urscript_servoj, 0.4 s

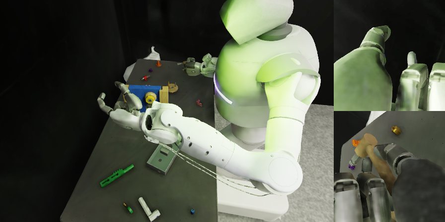R joints -31 -23 85 131 94 38 27, 283 -381 125, 25 -95 -19, -97 -25 -3, 13, tips -47 -80 195, -45 -101 195, -29 -73 101, -9 -76 96, 11 -84 87. L joints 38 -61 68 101 -10 -13 -17, 567 251 423, 48 -83 28, 77 24 -59, 50, tips -50 67 198, -50 128 198, -23 80 98, -2 81 92, 15 86 84. Camera 364 727 826, 4 -70 -72, -100 -5 0
servoj([-0.5369, -0.4034, 1.4806, 2.2902, 1.6462, 0.6685, 0.4710]) # right
rq_move(220) # right
set_thumb([-0.047, -0.080, 0.195]) # right
set_index([-0.045, -0.101, 0.195]) # right
set_middle([-0.029, -0.073, 0.101]) # right
set_ring([-0.009, -0.076, 0.096]) # right
set_little([0.011, -0.084, 0.087]) # right
servoj([0.6624, -1.0671, 1.1813, 1.7667, -0.1711, -0.2235, -0.2943]) # left
rq_move(122) # left
set_thumb([-0.050, 0.067, 0.198]) # left
set_index([-0.050, 0.128, 0.198]) # left
set_middle([-0.023, 0.080, 0.098]) # left
set_ring([-0.002, 0.081, 0.092]) # left
set_little([0.015, 0.086, 0.084]) # left

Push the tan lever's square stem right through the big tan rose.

servoj([-0.4759, -0.4393, 1.4330, 2.2826, 1.5243, 0.6737, 0.5501]) # right
rq_move(255) # right
servoj([0.6582, -1.0776, 1.1716, 1.7826, -0.2029, -0.2205, -0.2763]) # left
rq_move(145) # left
set_thumb([-0.048, 0.071, 0.197]) # left
set_index([-0.048, 0.124, 0.197]) # left
